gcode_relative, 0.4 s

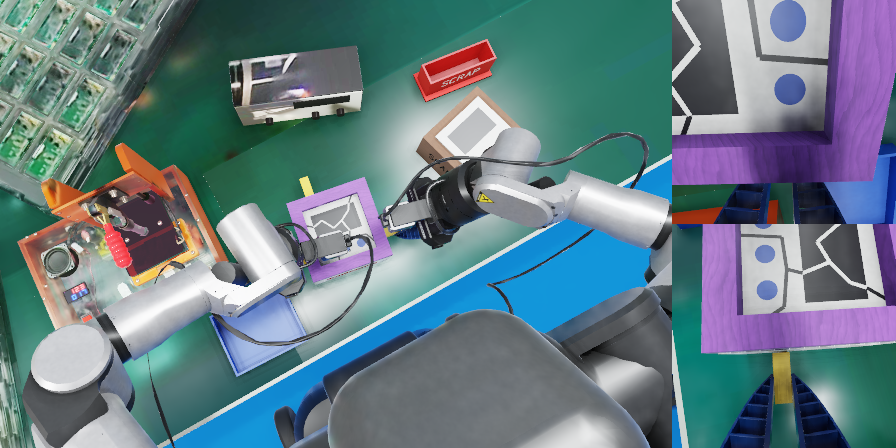R 259 -180 55, 10 47 -88, 98 -21 -1, 16. L 297 31 55, -2 -9 -100, -99 17 0, 16. Camera 179 2 1071, 14 -8 -99, -49 -87 0

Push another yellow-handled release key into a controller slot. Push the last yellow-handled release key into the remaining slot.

T1 G91 G1 X-1.0 Y0.0 Z0.0 A0.0 B0.0 C-1.5 S0.0
T2 G91 G1 X7.2 Y-1.7 Z-0.1 A-0.2 B-0.1 C-2.6 S0.0
